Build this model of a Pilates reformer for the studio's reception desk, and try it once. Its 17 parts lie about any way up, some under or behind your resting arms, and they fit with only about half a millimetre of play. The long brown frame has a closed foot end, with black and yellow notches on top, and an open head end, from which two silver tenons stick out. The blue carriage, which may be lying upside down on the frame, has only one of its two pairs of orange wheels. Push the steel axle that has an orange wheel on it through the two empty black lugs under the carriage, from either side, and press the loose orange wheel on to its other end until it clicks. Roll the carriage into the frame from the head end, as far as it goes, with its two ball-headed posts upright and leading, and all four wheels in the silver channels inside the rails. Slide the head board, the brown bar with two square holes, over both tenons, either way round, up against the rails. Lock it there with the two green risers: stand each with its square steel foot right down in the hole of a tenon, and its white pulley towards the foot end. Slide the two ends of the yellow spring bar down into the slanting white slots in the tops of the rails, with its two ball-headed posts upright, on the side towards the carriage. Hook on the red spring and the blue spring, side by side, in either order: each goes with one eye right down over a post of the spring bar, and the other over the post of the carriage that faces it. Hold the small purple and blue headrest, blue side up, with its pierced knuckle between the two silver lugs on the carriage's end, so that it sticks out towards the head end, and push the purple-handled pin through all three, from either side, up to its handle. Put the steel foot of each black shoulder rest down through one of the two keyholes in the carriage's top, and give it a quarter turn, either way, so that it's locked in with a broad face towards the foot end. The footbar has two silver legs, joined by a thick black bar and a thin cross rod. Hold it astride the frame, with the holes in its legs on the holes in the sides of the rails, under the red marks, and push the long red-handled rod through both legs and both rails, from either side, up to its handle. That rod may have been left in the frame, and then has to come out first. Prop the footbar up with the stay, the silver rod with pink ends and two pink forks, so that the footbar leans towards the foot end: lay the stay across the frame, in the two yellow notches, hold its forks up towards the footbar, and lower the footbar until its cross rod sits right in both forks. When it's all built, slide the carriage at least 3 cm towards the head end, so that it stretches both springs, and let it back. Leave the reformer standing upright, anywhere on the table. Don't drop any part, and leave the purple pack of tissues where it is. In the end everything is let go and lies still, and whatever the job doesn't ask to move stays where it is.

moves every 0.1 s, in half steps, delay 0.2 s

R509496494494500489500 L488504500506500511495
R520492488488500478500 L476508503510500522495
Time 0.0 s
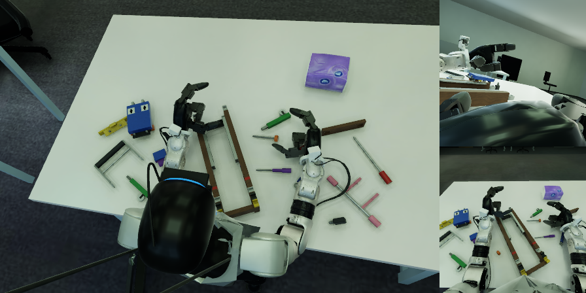C562 R516704365415475546552475582096e519713287 L467681377593464508472445578095e429712311

R536484477475498456500 L454518505521502545500
R551478468466498441500 L434524507530502559500
R558476462460498432500 L422526509536502568500
R560476462460500432500 L424522507536502568500
R562476464462502432500 L422524507536502568500
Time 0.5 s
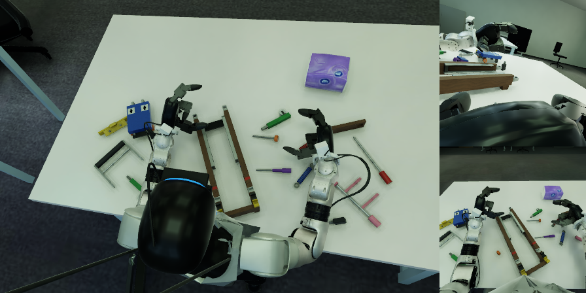C562 R524702361412508546543474587096e527708284 L460685376600491503492429570093e421709313

R566472463462502432500 L420524507538502568500
R568472462462502432500 L418524510538502568500
R570470462462502432500 L418524508535500567500
R570472462464504432500 L418526508535500567500
R572472462464504430500 L420528507536502568500
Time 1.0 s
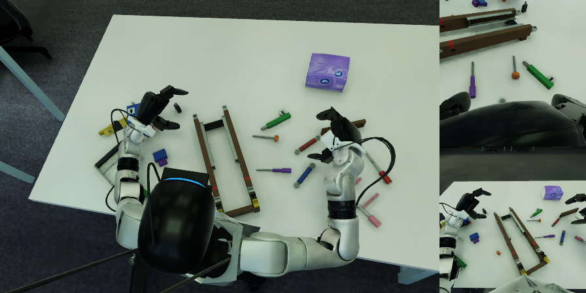C562 R536697352430564532528482595096e541692281 L447692376590544505536420548093e409699318

R565474467470504439500 L420530505534502569500
R557476471473504446500 L417532504532500569500
R545482479483504463500 L417534504532500569500
R538482485489506474500 L418526508536500570500
R527484493497506486500 L422524509536502570500
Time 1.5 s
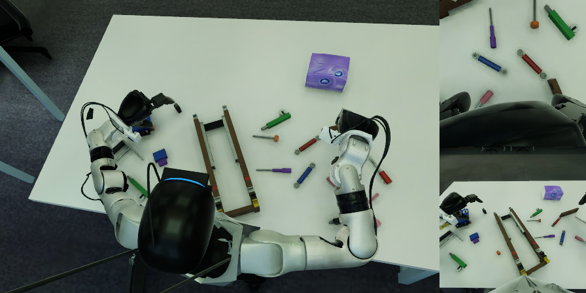C562 R548693344470595509519497598096e545677279 L430703377552583522579444526093e401686320

R522484498502506491500 L423520511538502570500
R518484501506506497500 L429514512534500561500
R516482501506506497500 L439508512532500551500
R516482501506508497500 L453498511527500535500
R515482501506508497500 L463492511521498524500
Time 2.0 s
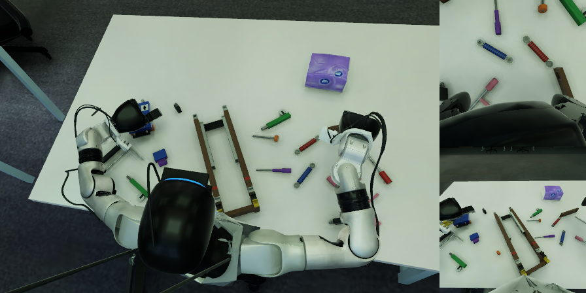C562 R550694343475597505519500598096e546675279 L415713377509591541598485514093e396683317

R513486502506506499500 L477488508512498512500
R508490500 L483486507509496504500
R504492501 L487486505506496501500
L487482507506496499500
L487482505506496499500
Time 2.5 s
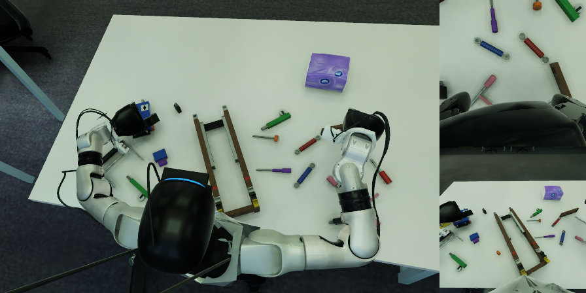C562 R551691343476597508522497598096e546674279 L411715378499588547599495511093e395683315

L487484505506494499500
L491488504504496497500
L497490505
L498494502
hold
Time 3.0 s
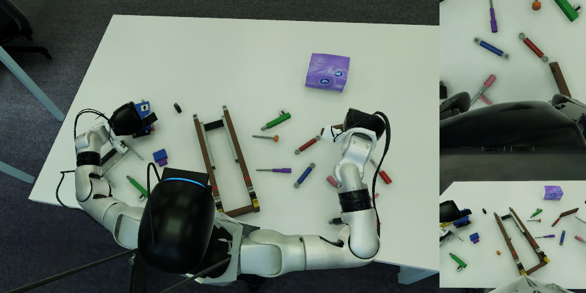C562 R552691343476597508522497598096e546674279 L410713379498587549599495513093e395682315

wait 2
L498510502
L497522507
L497522507
L497524507
L497522507
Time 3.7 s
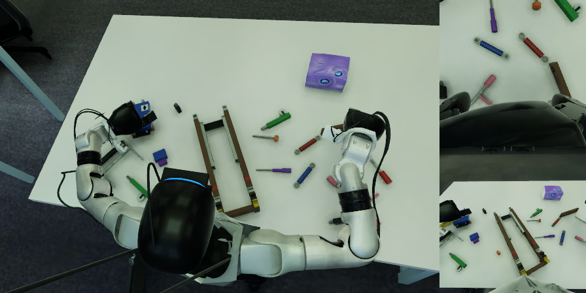C562 R552691343476597508522497598096e546674279 L410715380500587549599493513093e395683315

L497524507
L497522505
L499520504
L499520504
L499520504e503496507
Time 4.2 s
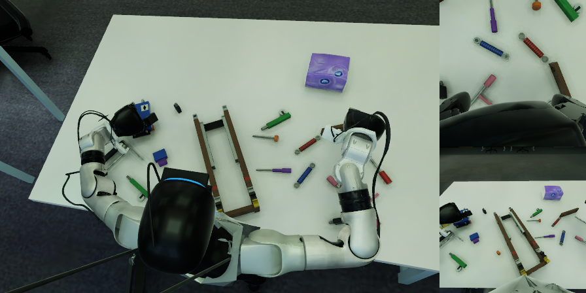C562 R552691343476597508522497598096e546674279 L409719381500587549599493513093e397684317

L499516504e501492506
L500510502
L502508500
L500504500500498500460
L500502500500498502460
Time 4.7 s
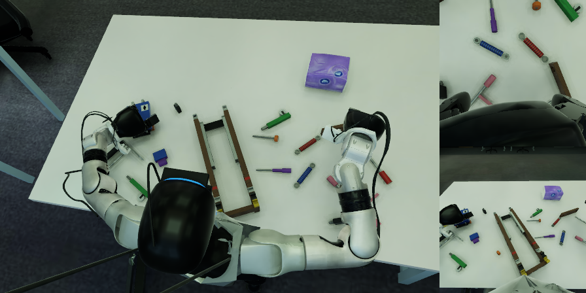C562 R552691343476597508522497598096e546674279 L409721381499587549599493513093e398683318

L500502500500500502460
L502502500500500502460
L500502500500500500460
L500502500500500500460
hold
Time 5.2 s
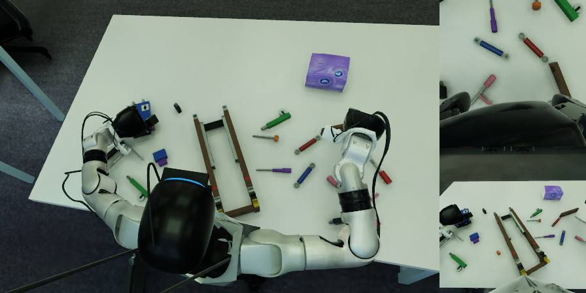C562 R552691343476597508522497598096e546674279 L409721381499587549599494514075e397683318

hold
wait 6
R482498501511494502494 L502476500
R466494504523488504494 L504452497500500498490
R431484509546476507500 L549432480498508468490
R407470516565468510500 L593420466500514437490
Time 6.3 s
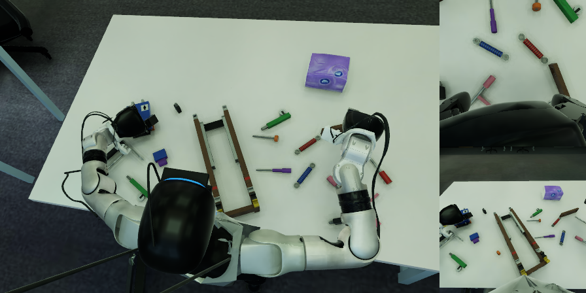C562 R550692343475596510520495598095e545676278 L408721381497588548599495514075e397683317

R389462517576462512500 L625422453498520417490
R391454517581462509500 L634416454499522411490
R390456513579460507500 L636410455503520408490
R394464510576462506500 L631416450501520410490
R392466511576462506500 L625412451501518410490
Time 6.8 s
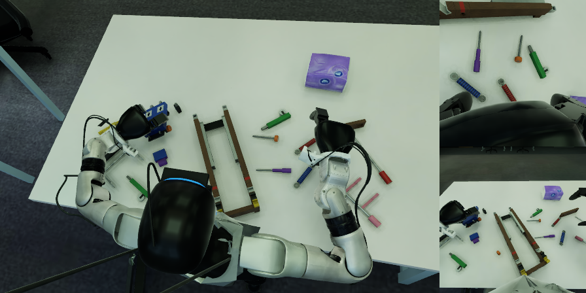C562 R529689347459580544501452587093e543689272 L429709371540583539588453508075e394687311

R388476509574462506500 L621414452501518410490
R383484508573460506500 L622420448499518411490
R383486508571460507500 L618424447498516415490
R396490508562462506500 L619430442496518415490
R407496504552466504500 L619436440496518417490
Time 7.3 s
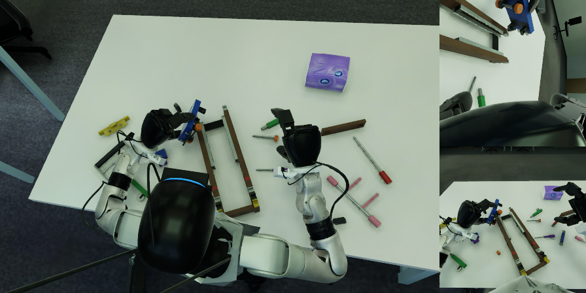C562 R505680350437536568489408538093e534704275 L459690358590534526535406503075e403703306

R431502501535476501500 L604444445496516427490
R447504498525482501500 L589454454498514439490
R469504496512488500500 L566464463502512457490
R481504496504492499500 L547476471503508471490
R487504494 L525488481504504487490
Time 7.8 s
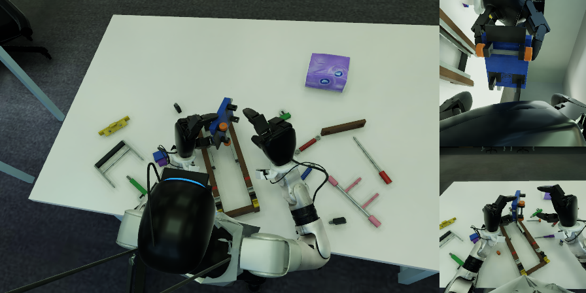C562 R492678352426515565488401509093e529708282 L478678349597484516483402507075e420714304

R489502494 L513490485503504493490
R489502494 L506490489504504497490
R489502496 L504490491503504495490
R491500496 L506490489504504497490
R495500497 L506490489506504497490
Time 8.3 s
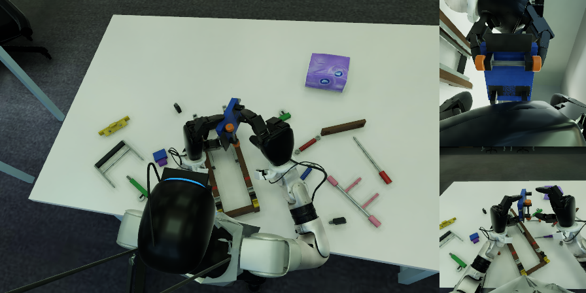C562 R491678351425516564487401509093e528708283 L480678348597480516479403508075e424715304

R497498496 L504490489504502497490
R498500498 L501492494
L501496496
hold
hold
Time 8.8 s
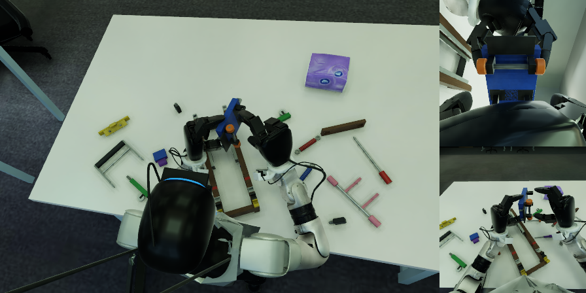C562 R490678351424515563487401508093e528708283 L480676347597478514477403506075e424715304

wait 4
R495502505
R488504511502502500500
R479506516
R477506519
R477504519502502500500
R484504513
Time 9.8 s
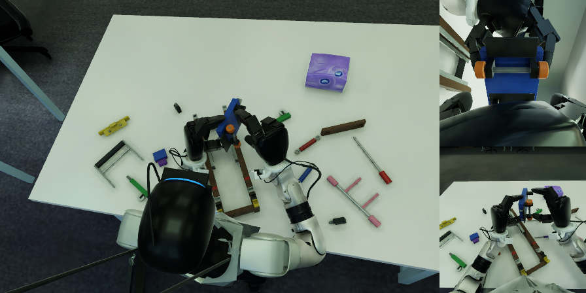C562 R487679353425515564487401508093e526709285 L480677347597478514477403506075e424715304

R488502511
R488500511
R486500511502502502500
R488500511
R490500510
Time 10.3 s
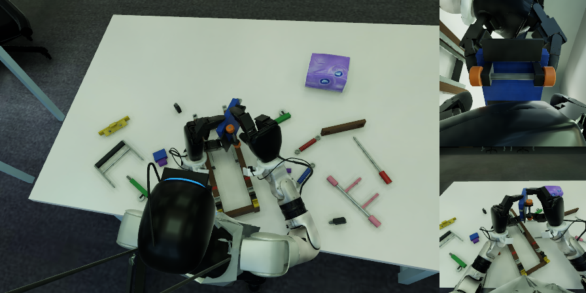C562 R484680355425515565488401508093e524710288 L480677347597478514477403506075e424715304

R489498508
R491498506
R494498503
R498496500502500500460
R498496500502500500460
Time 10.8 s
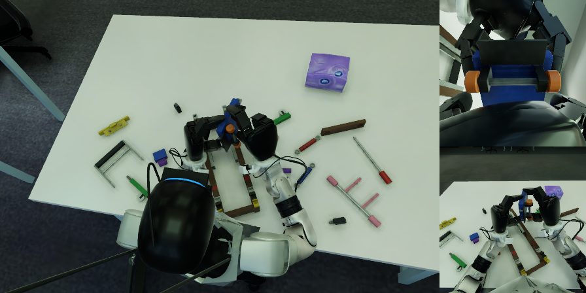C562 R483681357426515565488401509093e522711289 L480677347597478514477403506075e424715304

R498496500502500500460
R496496501502498500460
R498498500502498500460
R498498500500498500460
hold
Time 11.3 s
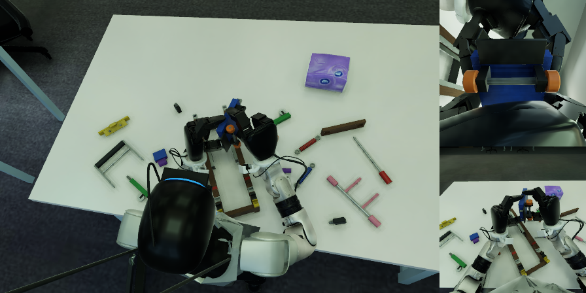C562 R482681357426515566488401508075e522711289 L480677347597479515477403506075e424715304

hold
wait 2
L500500500500502500522
L500500500500502500522
L502500500500502500518
L499504504498498500512
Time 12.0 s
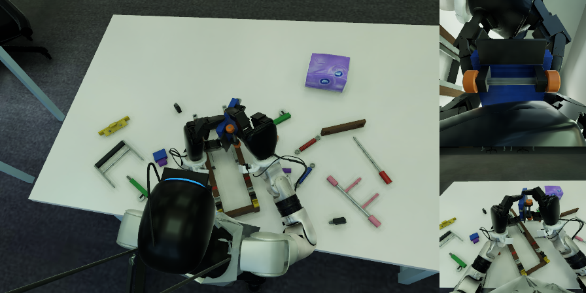C562 R482681357425516565487401508075e522710289 L481676346597478513477403505080e424715304

R504498499 L499504504498498500508
L499504504498498500506
L498502502500498500505
L498502502500500500505
L500500500500500500505
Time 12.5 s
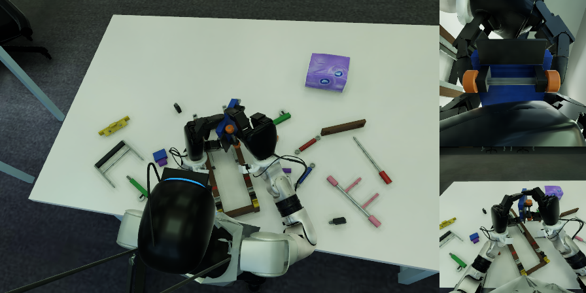C562 R482681357425515565487401508075e522710289 L481676346597478514478403506087e425715305

hold
hold
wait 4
L481504498
L464506495
L469504496
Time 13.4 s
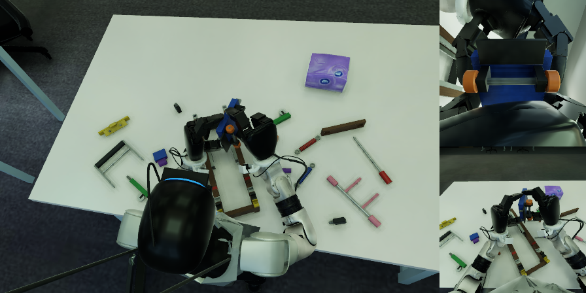C562 R482680357425515565488401508075e522710289 L480677346597479514478403506088e424715304

L469500496
L469500496
L464502495
L469500496
L473500497
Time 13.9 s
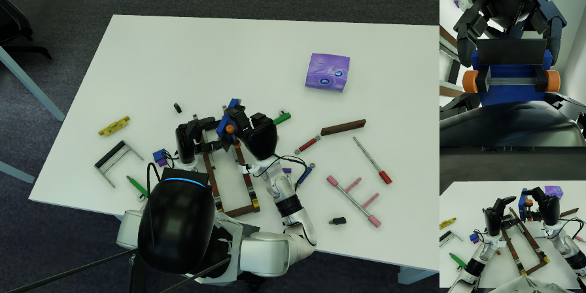C562 R482680357425515565488401508075e522710289 L473678345597479514478403506088e419715302

L479498498
L480498500
L480500500
L477502498
L482500499
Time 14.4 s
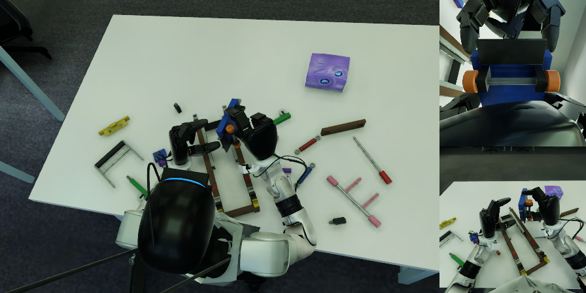C562 R482680357425515565488401508075e522710289 L470678345597479513478403506088e416714300

L488498500
L492498502
L492500502
L492500502
L494500501
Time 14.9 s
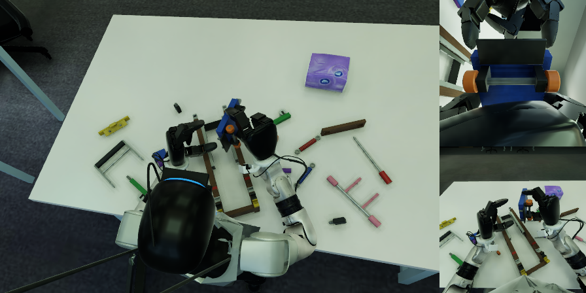C562 R482680357425515565488401508075e522710289 L468679344597479513478403506088e415714300

L496500503
hold
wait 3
R496506501496500489490 L487502507491496508500
R492512502492500477490 L474504511483492518500
R484526503485498454490 L449506522466484533500
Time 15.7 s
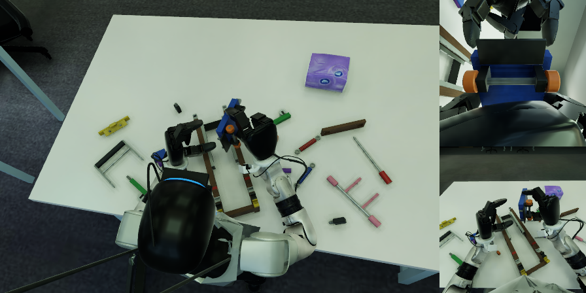C562 R482681357426516565487401509075e523710290 L467679345597480514478403507088e413713299

R474534503480498439490 L433504531455478541500
R470540502476496429490 L422502538448474547500
R472542503474498428490 L418502540448474547500
R476544505474498428490 L416502541446472547500
R476544505474498428490 L414504541446472547500
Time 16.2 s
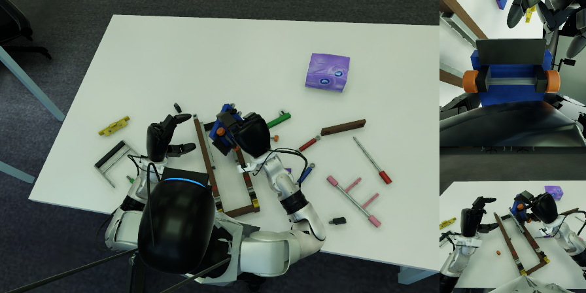C562 R478688357439555557447418522075e527705293 L455681353594519529507408538088e402706295

R479546506474500428490 L414506539444470549500
R481546506473500426490 L412508541444470549500
R481548508471502426490 L408506542446468547500
R483548509471502426490 L406506543446468547500
R487552509478502439490 L404508543446466549500
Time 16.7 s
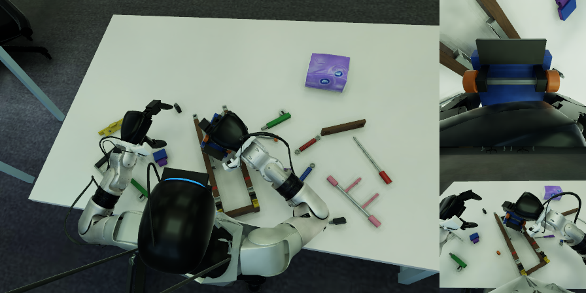C562 R472696357473586543415458530075e528697302 L441684362575560528527434571088e392693298

R496556509482504450490 L404512543444466549500
R502552510490504471490 L413518537449470542500
R506540511497504484490 L420522530454472535500
R508518511503504493490 L437518522469478528500
R506506509504504497490 L448514516478482523500
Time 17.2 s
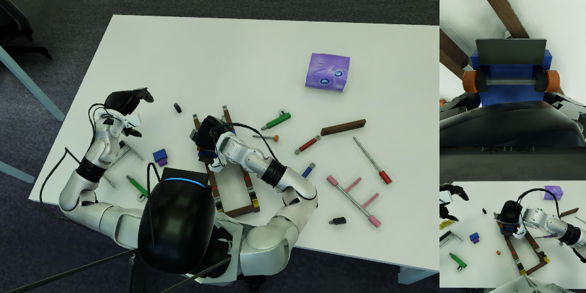C562 R469709357506596528405497532075e522692311 L425688373543590507527480594088e390675308

R504496509 L465506509489488514500
R504494509 L479498506497492507500
R504494509 L485492505503494504500
R504494509 L489488506505496503500
R503494507 L489488506505496503500
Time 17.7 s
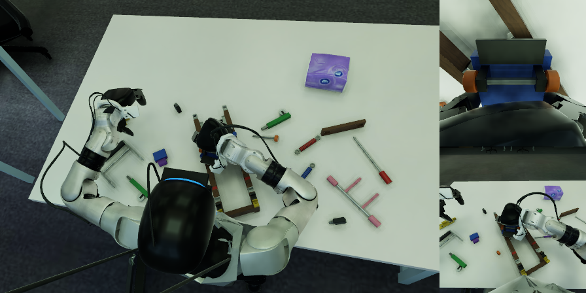C562 R469710357508596528405498533075e522693310 L420692375534594498523493597088e391673312

R503494506 L489488506504496501500
R501494504 L491490506
R500496502 L494490503
L496494503
L498496500
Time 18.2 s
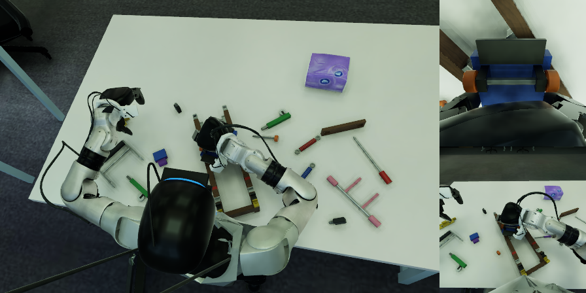C562 R470710358508595529406497534075e522693310 L419691375533594500522492597088e391673312

hold
hold
hold
hold
R500504500
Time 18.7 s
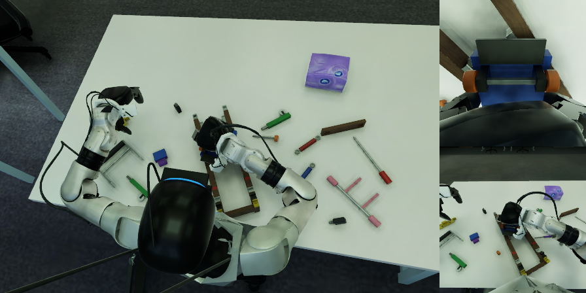C562 R470710358508595529406498534075e522693310 L419690376533594501522491597088e391673312

R500508500
R500514500
R500520500
R502520498
R502518498
R500512498
R500510498
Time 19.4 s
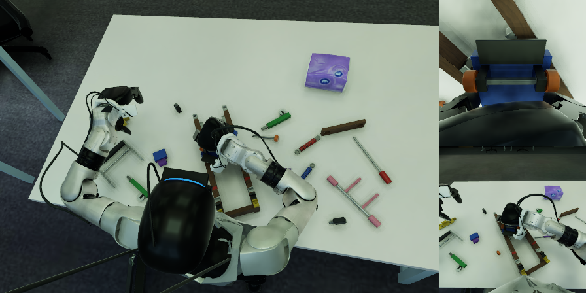C562 R470711358508595530406497534075e522694310 L419690376533594501522492597088e391672312

R500508498
R499508496
R500508498
R500506498
R500504498
hold
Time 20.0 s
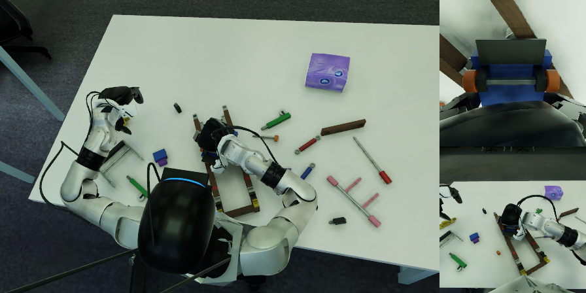C562 R470712358508595530406497534075e522694310 L419690376533594501522492597088e391672312

hold
R500500500498500500521
R500500500498500500521
R500500500500500500518
R500500500500500500511
